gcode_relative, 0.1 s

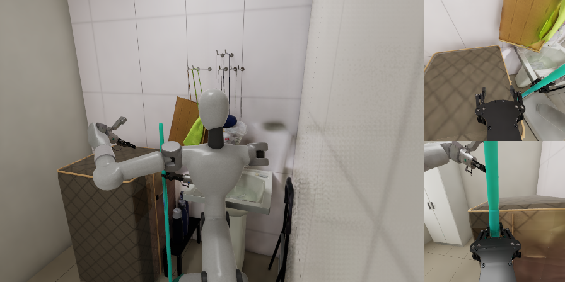R 289 312 143, 13 98 17, 99 -13 -5, 26. L 341 531 323, 74 -35 -57, -43 -90 0, 71. Camera -1074 79 783, 95 -6 -29, -6 -100 0

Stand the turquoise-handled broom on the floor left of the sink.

T1 G91 G1 X0.7 Y-0.6 Z0.5 A0.1 B0.3 C0.1 S0.0
